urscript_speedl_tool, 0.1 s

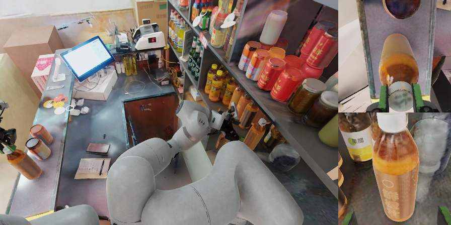R 353 713 531, 90 44 -4, -4 1 -100, 88. L -619 616 373, 0 100 -2, 97 1 26, 29. Camera 1144, 0 74 67, 100 0 0

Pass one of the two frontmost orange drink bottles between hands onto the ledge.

speedl(in_tool([0.030, 0.002, 0.087, 0.00, 0.00, 0.00]), a=5) # right
rq_move(0) # right
speedl(in_tool([0.000, 0.001, 0.046, 0.00, 0.00, 0.00]), a=5) # left
rq_move(225) # left
